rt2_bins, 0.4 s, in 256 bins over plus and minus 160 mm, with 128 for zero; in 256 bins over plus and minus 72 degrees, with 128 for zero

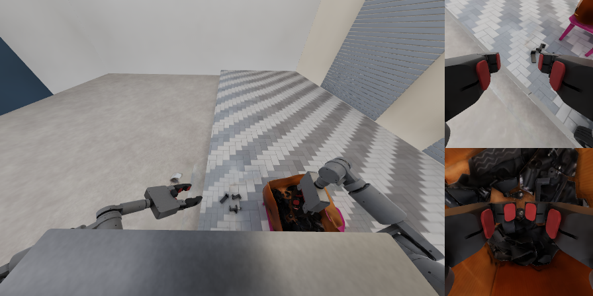R 449 -477 195, 0 0 -100, -98 19 0, 3. L 526 187 222, 50 -56 -66, -74 -67 0, 106. Base. Camera 135 -3 1032, 72 0 -70, 1 -100 1

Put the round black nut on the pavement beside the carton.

0 129 128 136 128 128 128 253 128 128 128 128 128 128 0 128 128 128
